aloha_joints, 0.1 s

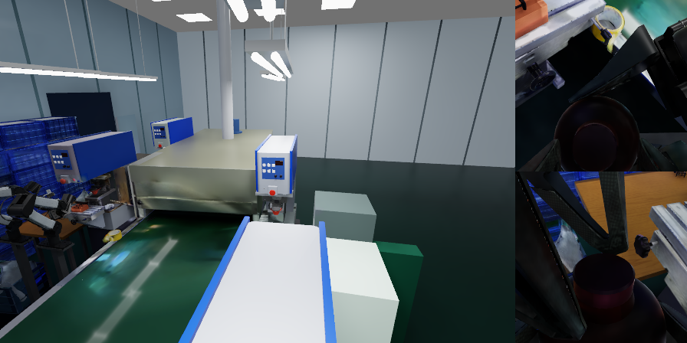R joints 10 50 18 -16 -52 -43, 182 7 271, 26 85 -46, 96 -28 3, 69. L joints -16 43 36 -47 28 10, 180 28 312, 38 -59 -72, -63 -73 26, 49. Camera -1129 -1723 1119, 93 19 -31, 20 -98 0
[-0.271, 0.749, 0.629, -0.817, 0.480, 0.176, 0.50, 0.179, 0.880, 0.314, -0.278, -0.903, -0.756, 0.71]

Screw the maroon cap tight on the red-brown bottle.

[-0.271, 0.750, 0.626, -0.793, 0.480, 0.171, 0.50, 0.179, 0.879, 0.314, -0.278, -0.903, -0.756, 0.56]
